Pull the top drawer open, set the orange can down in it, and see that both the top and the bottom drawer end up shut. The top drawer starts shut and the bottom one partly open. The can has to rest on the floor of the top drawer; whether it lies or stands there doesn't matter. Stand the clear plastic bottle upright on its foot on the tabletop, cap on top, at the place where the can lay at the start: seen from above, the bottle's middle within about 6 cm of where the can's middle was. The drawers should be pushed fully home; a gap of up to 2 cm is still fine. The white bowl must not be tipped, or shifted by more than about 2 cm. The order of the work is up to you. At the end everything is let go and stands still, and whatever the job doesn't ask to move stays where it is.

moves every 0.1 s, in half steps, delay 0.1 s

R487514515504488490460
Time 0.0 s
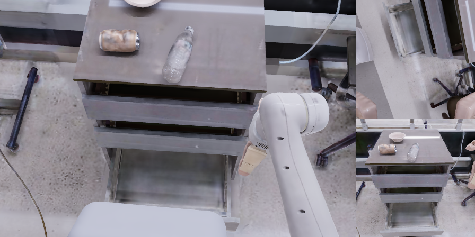C561 R543747369485595528466521408176e539707260

R476526530510478479460
R463532534510472476460
R463532531510472476460
R464532535511472475460
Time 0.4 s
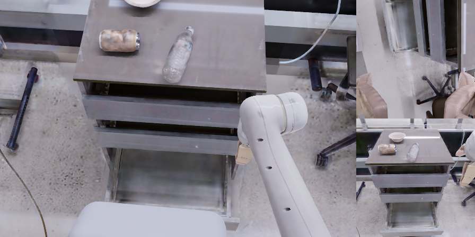C561 R539753376495594533486532406114e538707260

R464532535511472475460
R463532534510472476460
R464532532510472476460
R466532534511472475460
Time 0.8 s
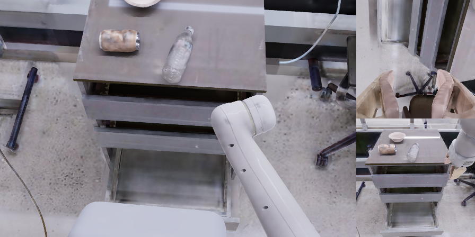C561 R532760384505591541511540409053e537707261

R466532534511472475460
R463532534509472475462
R463532534509472475478
R464534535510472476500
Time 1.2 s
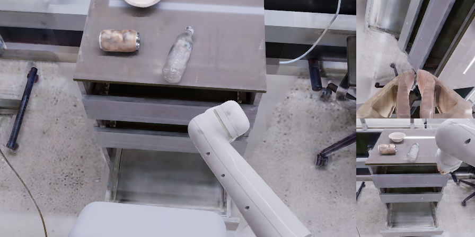C561 R526766391512586550536543417000e536706263

R466534534510472476500
R466534534511472475500
R464536535511472475500
R464536535510472476500
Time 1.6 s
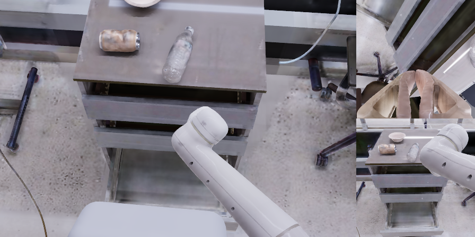C561 R520772399517578560559541430000e536706267

R464536535509472475500
R467538535509472475500
R464538535510472476500
R466538537510474476500
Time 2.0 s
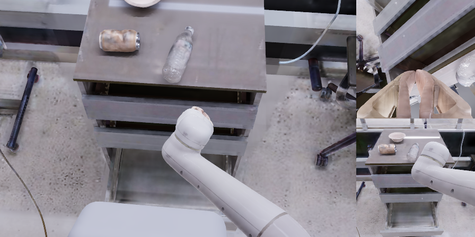C561 R514778406518570569578533447000e536707272

R466540537509474475500
R466540537507472476500
R466540537509472477500
R469540537510472476500
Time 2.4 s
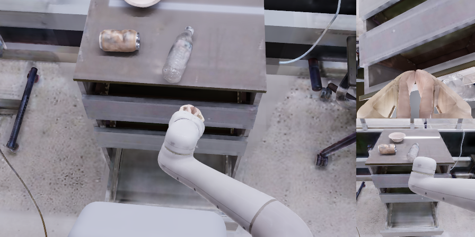C561 R509784415516561578591521465000e536708280

R466542537509472475500
R469542537507474476500
R470540538509474477500
R476546544506480483500
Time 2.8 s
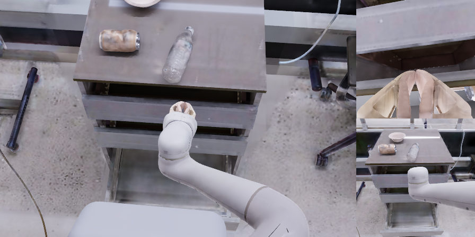C561 R502791423510552585599506485000e536710290

R476552549503486489500
R480540540501492493500
R493536538
R503532548
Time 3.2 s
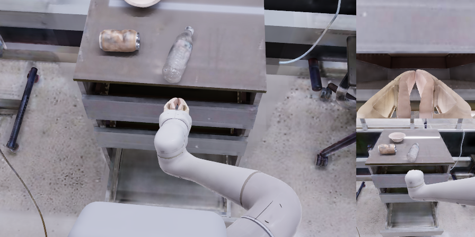C561 R498797430507550587600500492000e535713300

R505540557
R505542559
R504540552
R503536545
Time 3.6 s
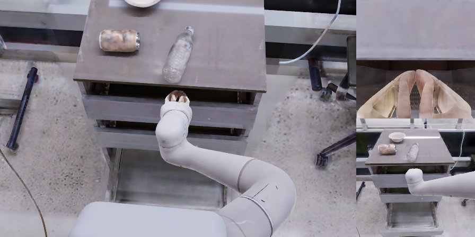C561 R499805442507549587600500492000e535718312

R504530538
R504526535
R501520513
R499516490
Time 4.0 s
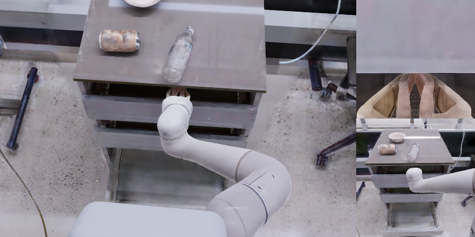C561 R500809448507550586600500492000e534720318

R496512465490500501500
R497512446480500503500
R493518431472500503500
R493522425466500503500
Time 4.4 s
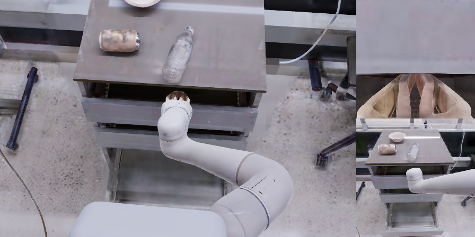C561 R499810439507559581600500491000e534718313

R492522424463498503500
R492522424463498503500
R493522422466500503500
R495518424469502503500
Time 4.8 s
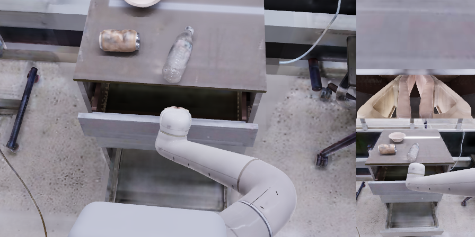C561 R498813424505577563600500492000e534713306

R496512439477500500500
R496508439482500501500
R496504434482500501500
R498506429482500501500
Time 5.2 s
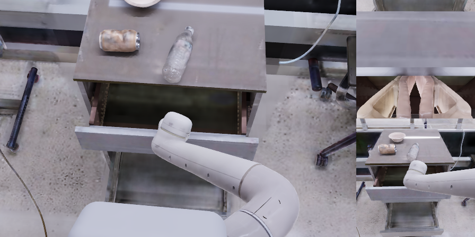C561 R496814411504586551600500492000e534712301

R499506453489500500500
R500504463492500500500
R497502463492500500500
R499504462492502500500
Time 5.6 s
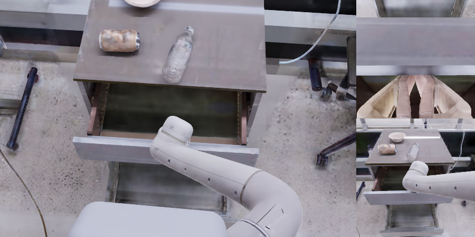C561 R496815403503589545600501492000e535711296

R499506467492500500500
R500506475493500499500
R500506477494500500500
R500506480
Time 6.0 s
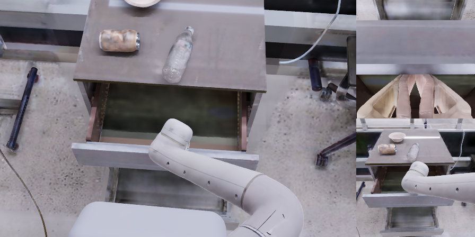C561 R495815399503591541600500492000e535710294

R502506482494500500500
R501506484
R501506484
R501506484496500499500
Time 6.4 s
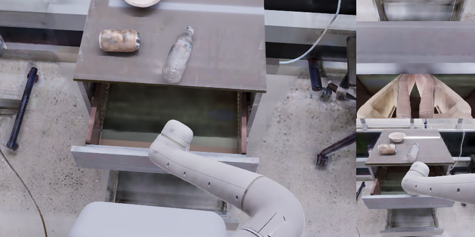C561 R495815396503592540600500492000e535710293

R501506484
R501506490
R501506493
R501506493
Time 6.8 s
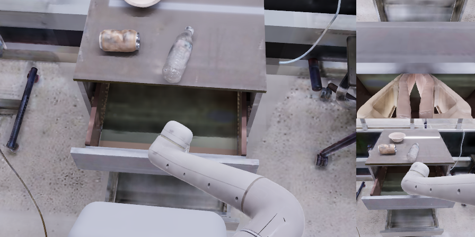C561 R495815395503592539600500492000e535710292

R501506493
R501506493
R503504494
R501504496
R501504499
hold
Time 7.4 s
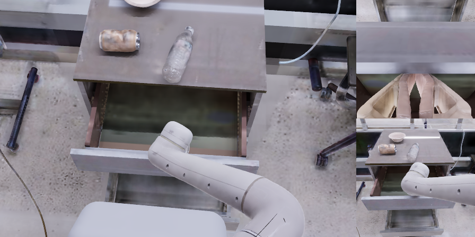C561 R495815395503592538600500492000e535710292

hold
R493468518
R486434540499502501500
R473420558501514510540
R467430558503528517540
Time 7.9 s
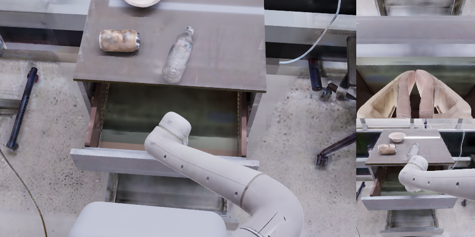C561 R493806400503593536599502487010e534710295

R464438558503532520540
R464440558503532520540
R463444559500532520540
R462444558500532520533
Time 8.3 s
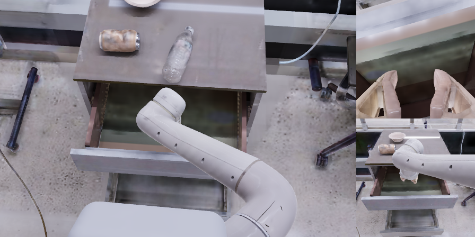C561 R487796408500593536593513467067e532711301

R462446561503532520516
R462448561503532520505
R460450562501532518500
R459450563501532518500
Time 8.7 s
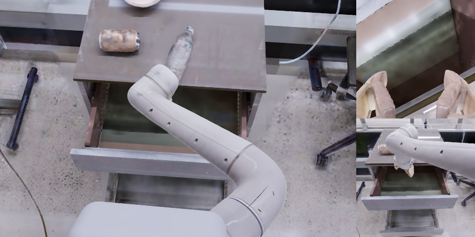C561 R479785421495593536578526443091e528713312

R457452562500532520500
R460452562500532520500
R460454565503532520500
R460454565503534520500
